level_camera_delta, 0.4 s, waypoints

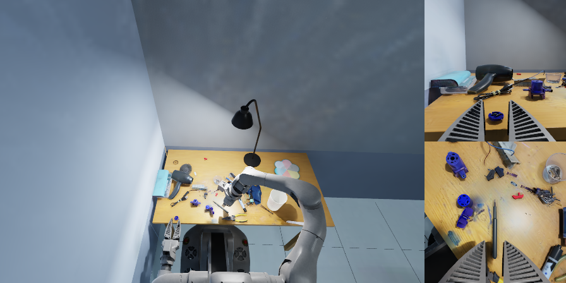R 117 1186 539, -16 98 13, 62 0 79, 25. L -195 1247 449, 7 4 100, 100 0 -7, 37. Camera 1279, 2 74 67, 100 -3 0

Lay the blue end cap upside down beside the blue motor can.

R500499500500500500501 L501521524500500500501
